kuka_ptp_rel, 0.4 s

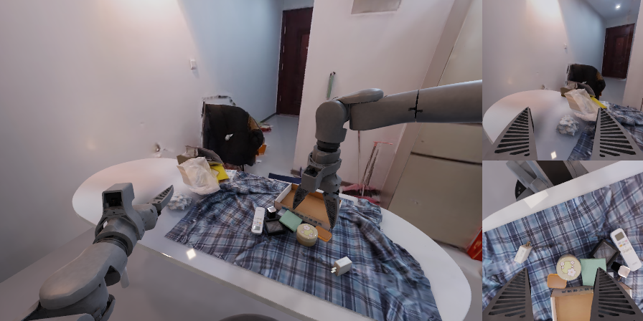R joints 39 -53 -117 -103 8 1 77, 357 -210 153, 0 0 -100, 69 73 0, 119. L joints 106 -3 -6 -159 -2 44 3, 360 300 255, 97 15 -17, 15 -99 0, 119. Base. Camera -123 25 605, 89 0 -46, -1 -100 -1

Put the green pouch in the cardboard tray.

SET_base({forward 19.7, left -7.5, turn_left 1.02})
